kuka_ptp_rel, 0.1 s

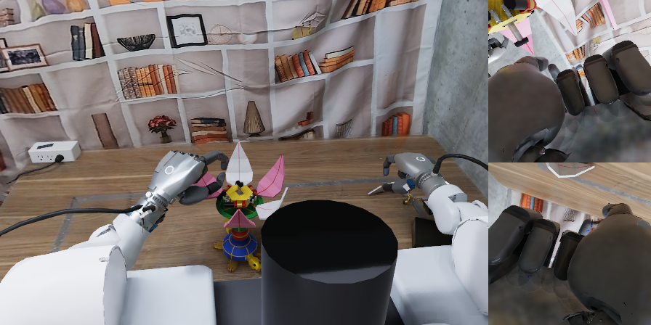R joints -69 -50 -1 -103 -37 -10 -1, 596 -391 138, 50 16 -85, -83 37 -42, 22, tips -31 -156 225, -27 -184 226, -7 -148 128, 12 -151 122, 32 -151 116. L joints 61 34 11 -103 61 -30 29, 503 41 272, 51 -75 -43, 57 -7 82, 4, tips -35 160 224, -36 171 225, -12 147 136, 10 150 133, 29 151 125. Camera -204 71 813, 80 -8 -59, -10 -99 0

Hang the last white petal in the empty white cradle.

R: PTP_REL {A1 0.89, A2 1.00, A3 -1.04, A4 0.89, A5 -1.15, A6 -1.66, A7 -0.85}
R: GRIP(24.0)
L: GRIP(4.2)
